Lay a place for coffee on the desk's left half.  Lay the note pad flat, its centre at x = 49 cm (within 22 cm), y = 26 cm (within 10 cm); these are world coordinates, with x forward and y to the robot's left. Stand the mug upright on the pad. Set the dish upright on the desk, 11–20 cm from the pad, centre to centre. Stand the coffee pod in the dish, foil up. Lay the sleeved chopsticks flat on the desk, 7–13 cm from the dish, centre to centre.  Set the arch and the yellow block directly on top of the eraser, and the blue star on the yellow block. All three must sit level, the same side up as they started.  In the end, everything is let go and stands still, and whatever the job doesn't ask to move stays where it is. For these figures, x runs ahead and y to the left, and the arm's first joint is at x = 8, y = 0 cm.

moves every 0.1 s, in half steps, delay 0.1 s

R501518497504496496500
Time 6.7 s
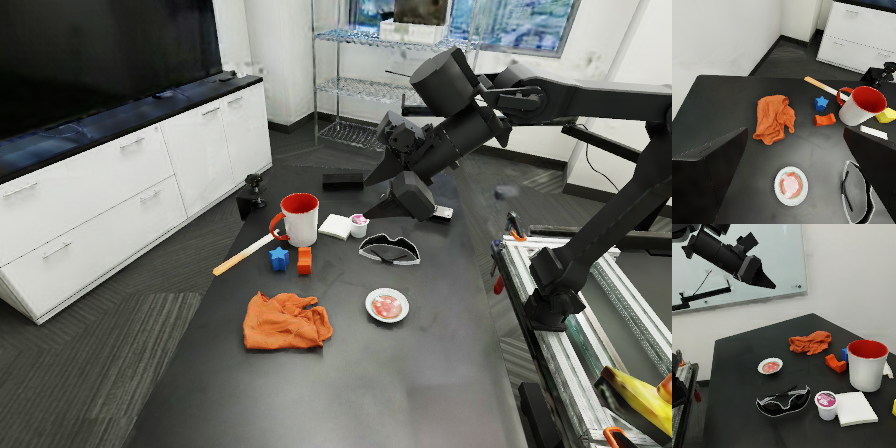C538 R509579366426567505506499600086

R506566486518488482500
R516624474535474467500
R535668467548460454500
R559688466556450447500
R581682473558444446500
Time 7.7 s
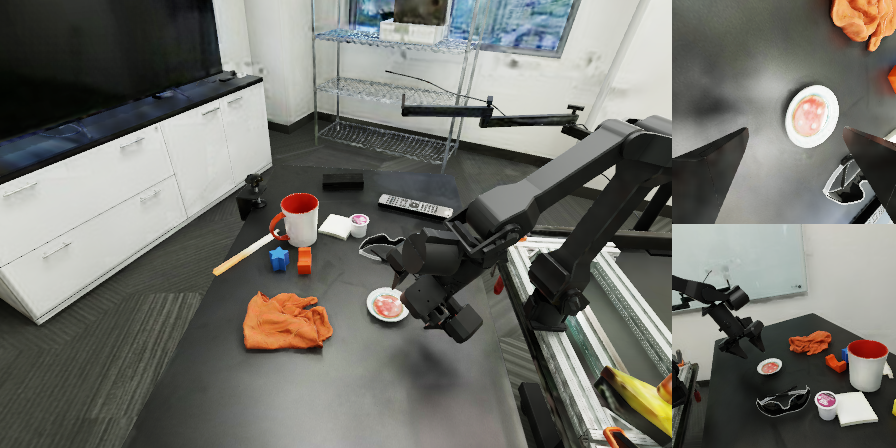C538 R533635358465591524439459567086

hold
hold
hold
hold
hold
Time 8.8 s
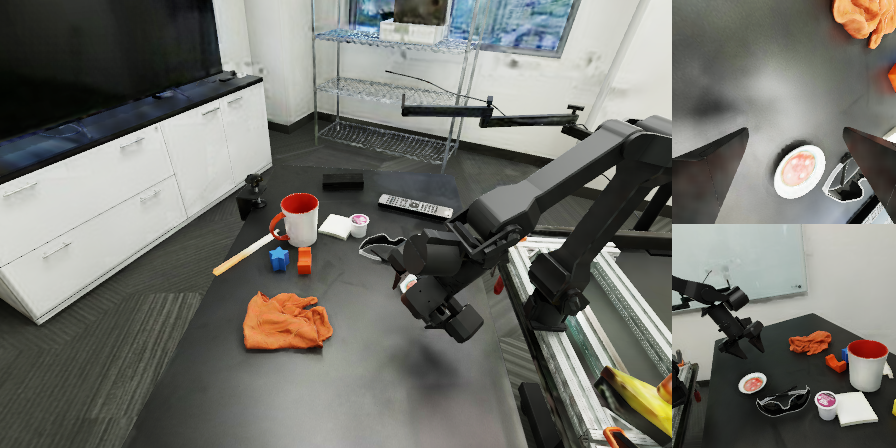C538 R534635358465590525440458569086

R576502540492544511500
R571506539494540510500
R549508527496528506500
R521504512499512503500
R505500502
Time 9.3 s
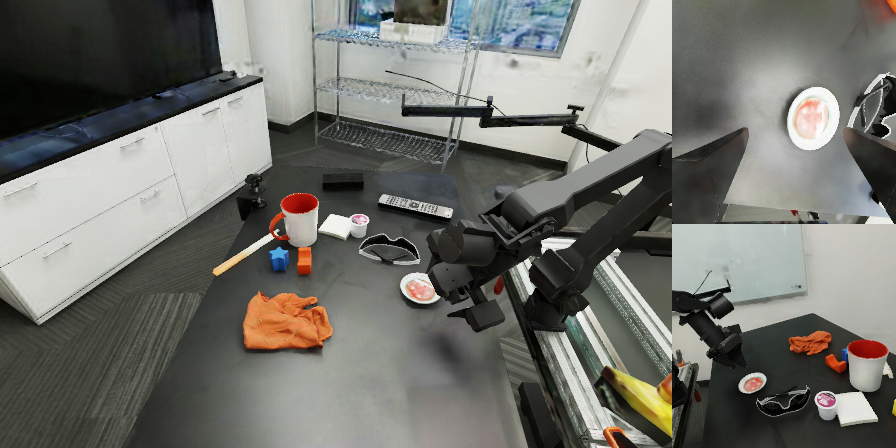C538 R549635366467589531466458584086

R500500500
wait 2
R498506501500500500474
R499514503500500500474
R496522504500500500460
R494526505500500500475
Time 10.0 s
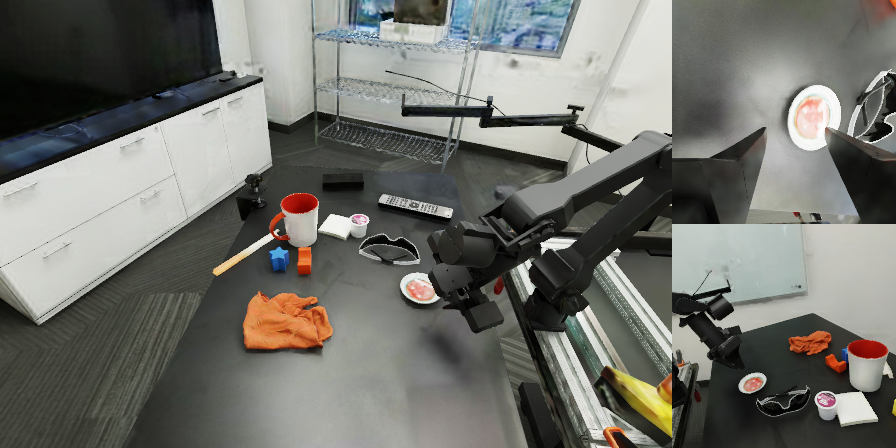C538 R548636367466589531467458585048

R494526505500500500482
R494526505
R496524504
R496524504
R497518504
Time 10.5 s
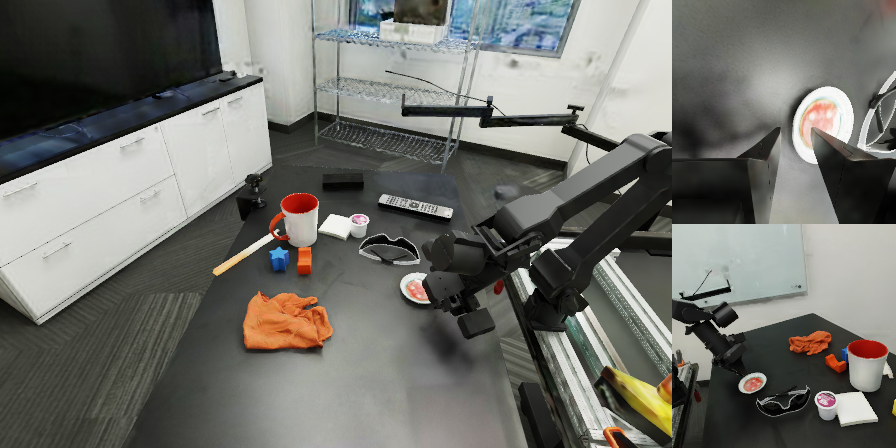C538 R547643368466589531467458585027

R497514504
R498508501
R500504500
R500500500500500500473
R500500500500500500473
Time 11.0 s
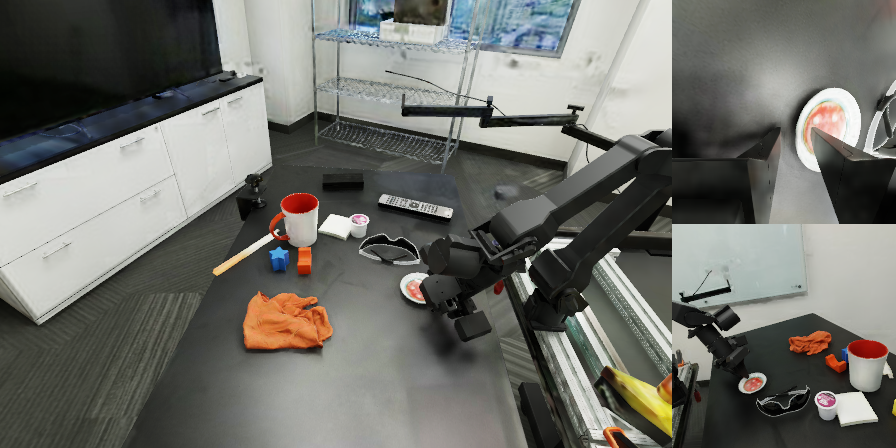C538 R546645369466589531467458585019

R500500500500500500488
R502502499499500498494
R503502501500500500495
R500500500500500500495
R500494500
R502486499
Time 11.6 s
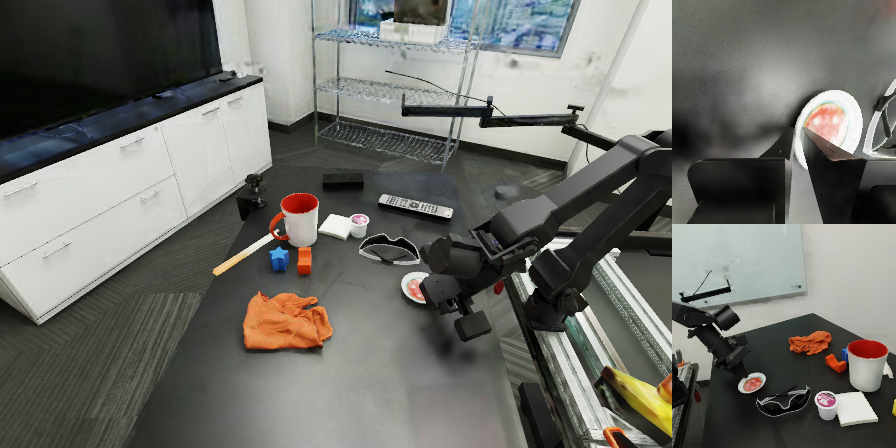C538 R546645369466589531467458585005

R504478500
R504472500
R506472499
R506472499
R510472497
